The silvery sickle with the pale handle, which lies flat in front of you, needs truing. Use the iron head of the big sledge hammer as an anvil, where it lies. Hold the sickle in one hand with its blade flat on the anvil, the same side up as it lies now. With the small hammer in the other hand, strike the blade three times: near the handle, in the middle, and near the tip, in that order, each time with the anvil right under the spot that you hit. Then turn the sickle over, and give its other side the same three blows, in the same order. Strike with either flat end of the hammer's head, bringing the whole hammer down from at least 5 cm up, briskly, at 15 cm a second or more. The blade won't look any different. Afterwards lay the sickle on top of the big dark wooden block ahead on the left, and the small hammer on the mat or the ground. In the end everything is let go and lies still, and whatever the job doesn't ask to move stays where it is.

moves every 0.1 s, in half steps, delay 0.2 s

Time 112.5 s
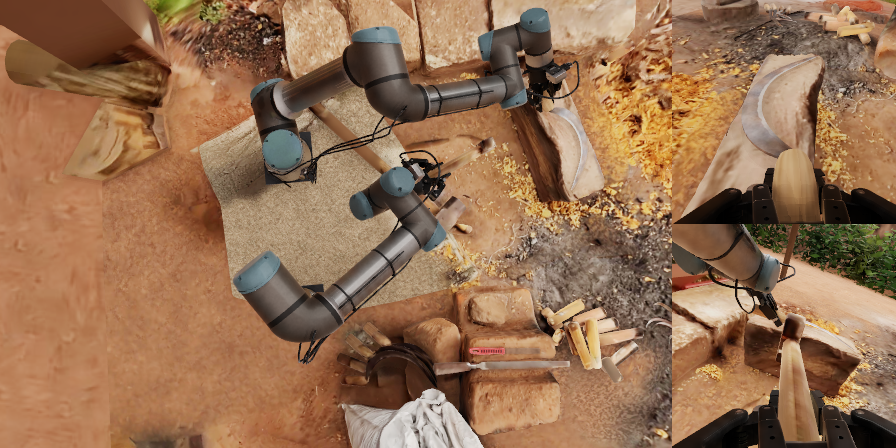C591 R582934284578552534552475419033 L664964335534572439415495447038

hold
hold
hold
R511514506
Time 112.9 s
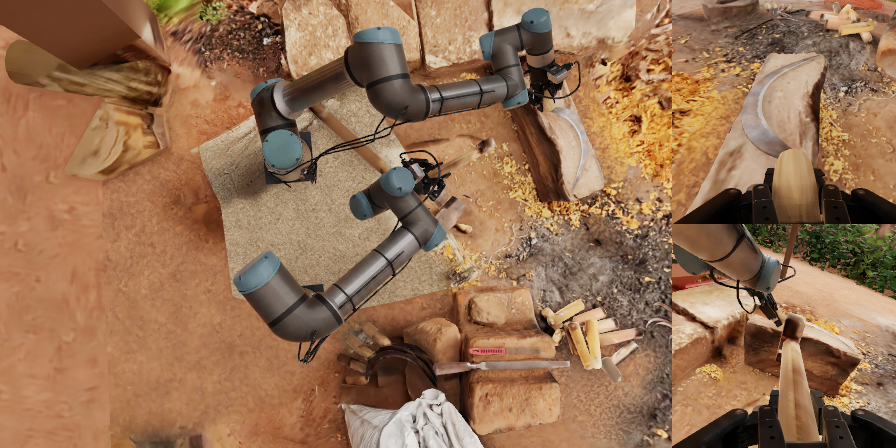C591 R582934284578552534552475419033 L665964335533572439415495447038

R539550524502504499490
R575606549503510497490
R611672571505516496490
R631740586506522495490
R606706570506518495490
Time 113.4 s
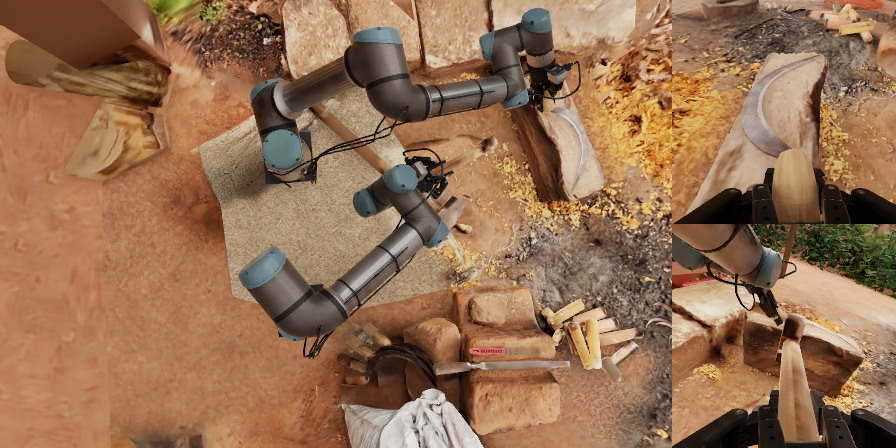C591 R588941288579552532550475417033 L665965335533572439415495447038

R603744568506520495490
R569682546506516495490
R566718545506518495490
R558740535507518492490
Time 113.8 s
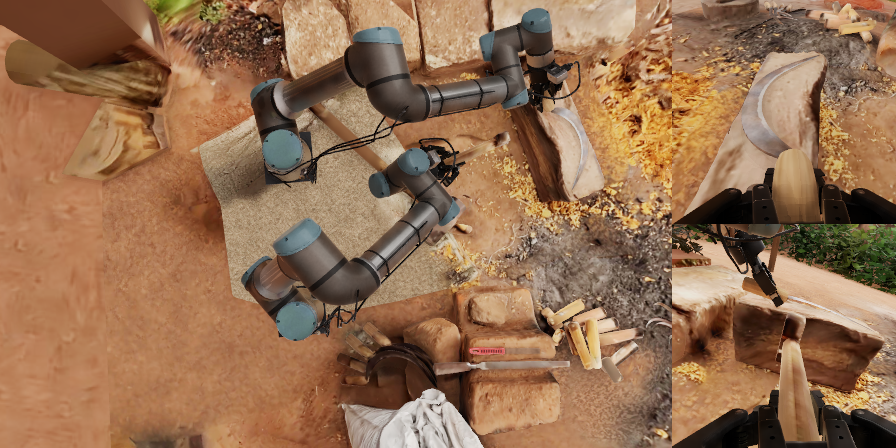C591 R602969297583550527543476413033 L665965335533572439415495447038

R543696527506514495490
R532694518506514495490
R520652511505510496490
R514608507503508497490
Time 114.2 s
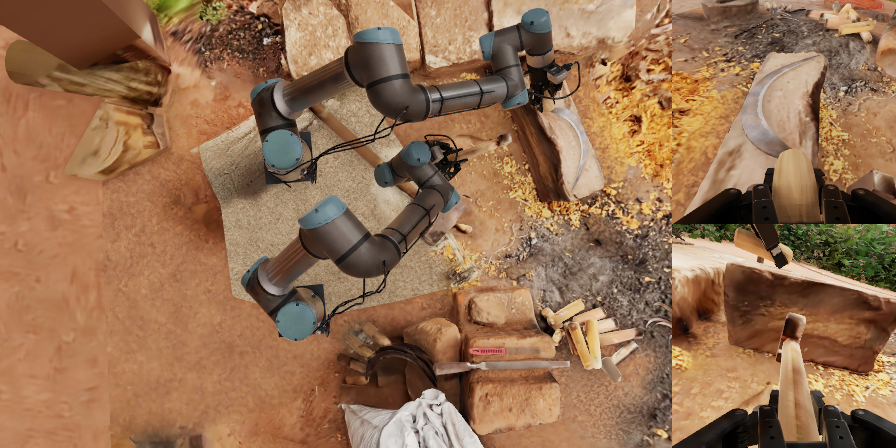C591 R608994301585547523536478410033 L665965335533572439415495447038

R508568503
R505536502
R500518500
R500510500
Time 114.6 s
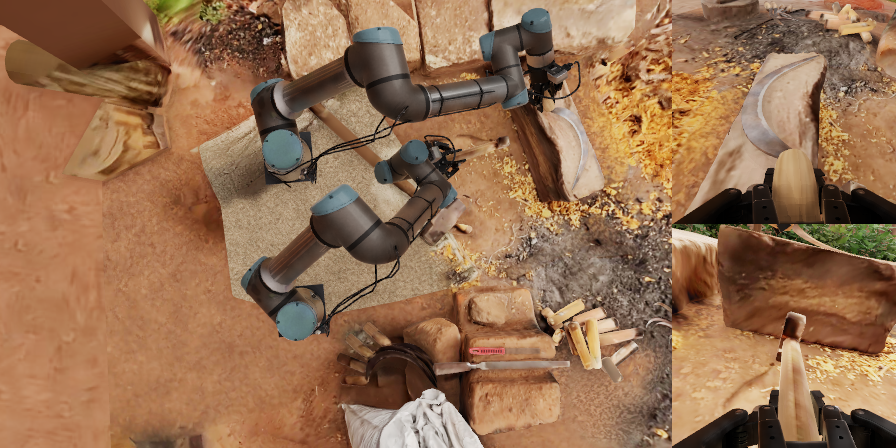C591 R610999302587545520533478408034 L665964335533572439415495447038

R499506498
R499504498
R499504498
R499504498
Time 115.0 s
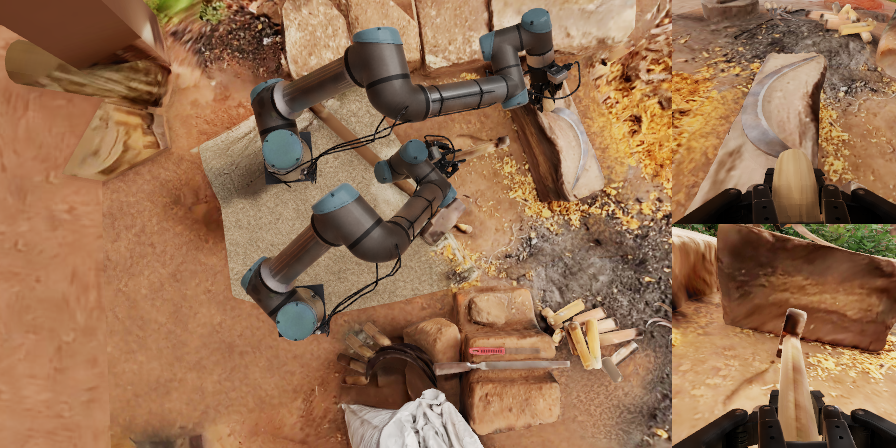C591 R610999302587545520533478408033 L665964335533572439415495447038

R500498500500500500529 L499498503500500500524
R500494500500500500529 L499496503500500500524
R500472500500500500529 L491480515500500500524
R500450500500500500529 L483464525500500500524
R500426500500500500521 L475446533500500500524
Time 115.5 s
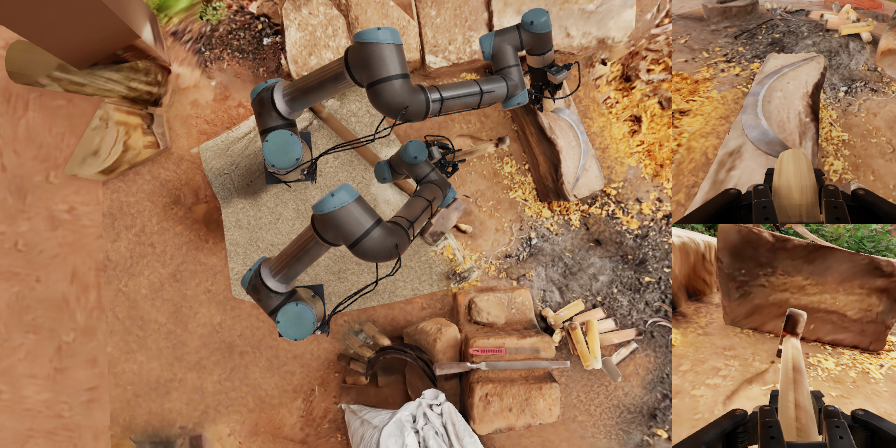C591 R610999302587545520533478408041 L665964335533572439415495447038

R499410498500500500506 L469434538500500500510
R496402495 L463422530
R493398494 L460414523
R493422494 L466432513
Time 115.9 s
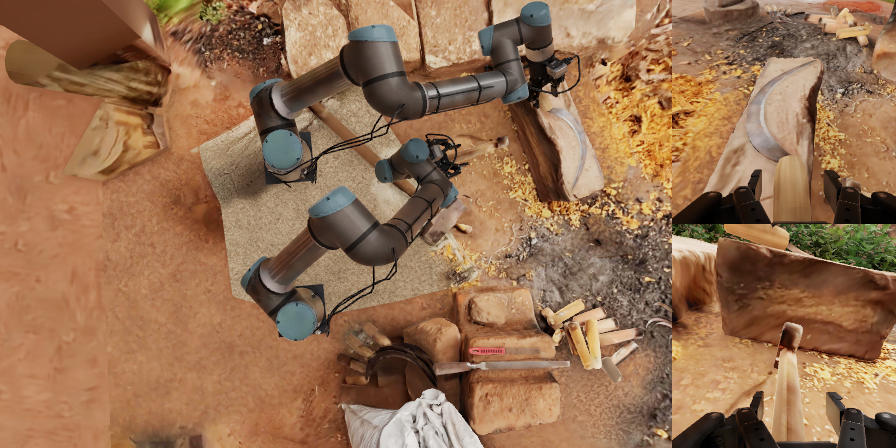C591 R610998302587545520533478408062 L662958339533572439415495447062

R493446494 L475454507
R496470495 L484476503
R497486497 L490490502
R497494497 L494498501
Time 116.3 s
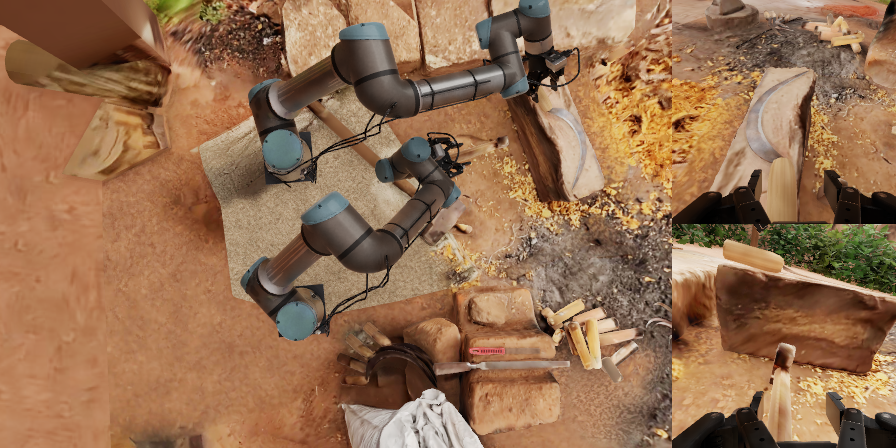C591 R610989301587545520533479408062 L659949340534572439415495447062

R497498497 L496500502
hold
hold
hold
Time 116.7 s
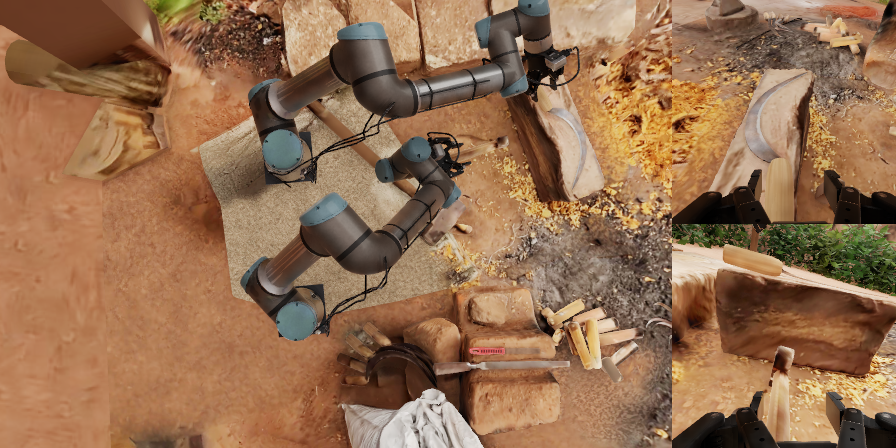C591 R609988301587545520533478408062 L658949341534572439415495447062

hold
hold
hold
hold
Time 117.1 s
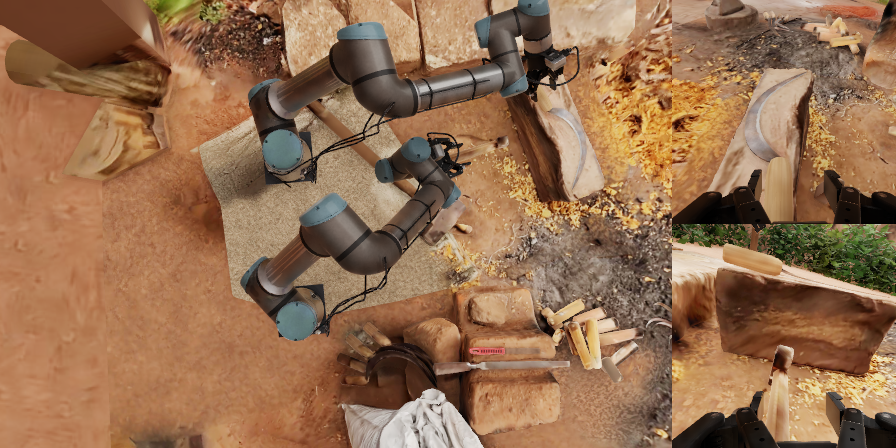C591 R609988301587545520533478408062 L658949341533572439415495447062

hold
hold
hold
hold
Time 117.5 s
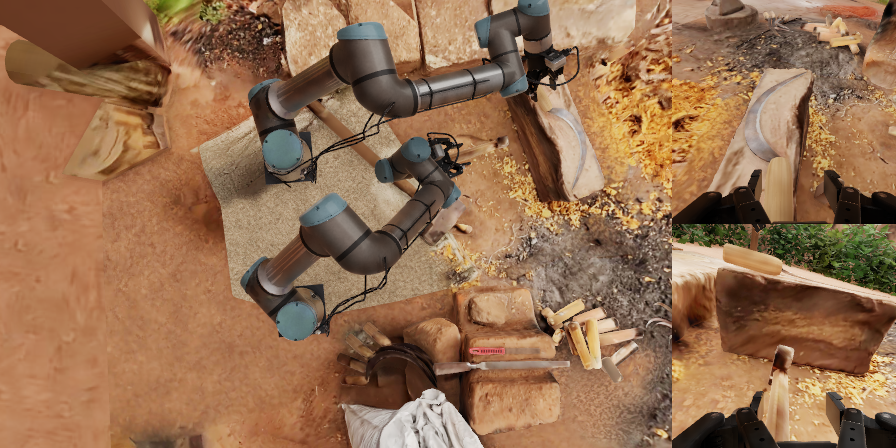C591 R609988301587545520533478408062 L658949341533572439415495447062

hold
hold
hold
hold
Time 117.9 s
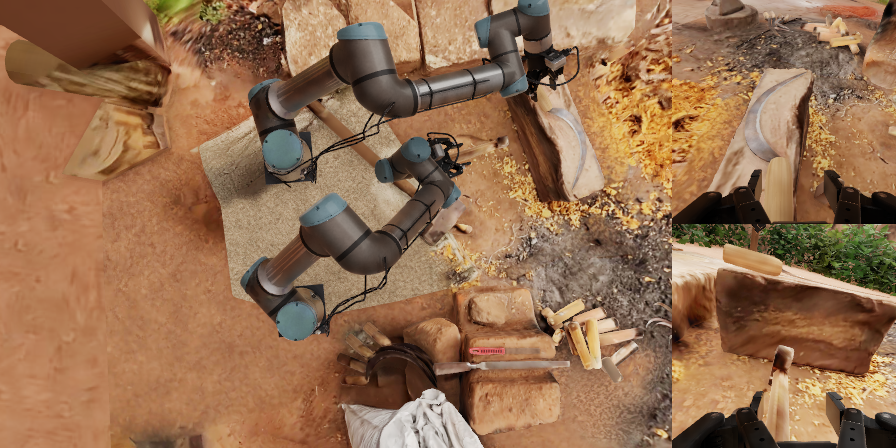C591 R609988301587545520533478408062 L658949341533572439415495447062

done
